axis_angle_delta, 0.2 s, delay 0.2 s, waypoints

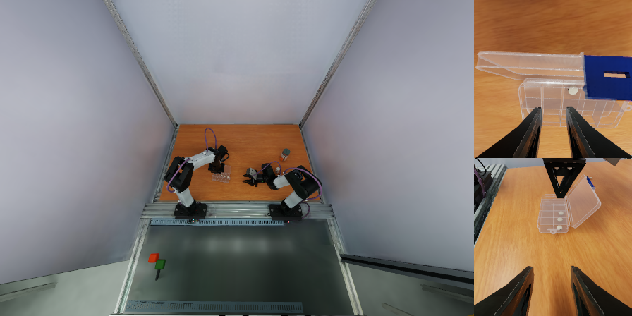R 202 -45 60, 15 90 -42, 98 -17 -2, 36. L 253 145 53, -2 1 -100, -14 -99 -1, 25. Camera -162 6 967, 50 0 -86, 0 -100 0

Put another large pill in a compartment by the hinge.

right position: 0.0 0.0 -0.1; gripper: 3.6
left position: 2.0 7.0 0.0; rotation: 0.50 0.72 -0.48 3.9
